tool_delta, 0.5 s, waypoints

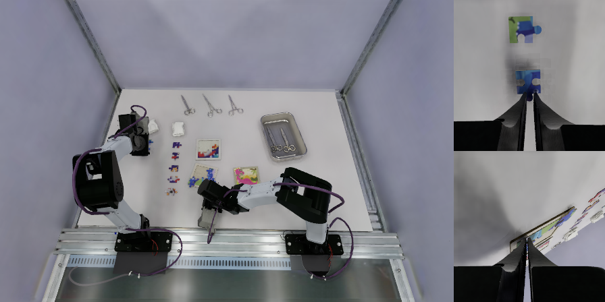R -80 928 382, -48 80 36, -84 -54 7, 0. L -353 907 543, -3 85 53, 100 3 -1, 6. Camera 942, 0 86 52, 100 0 0

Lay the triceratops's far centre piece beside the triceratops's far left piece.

R502497501502502500500 L493495515497495498494
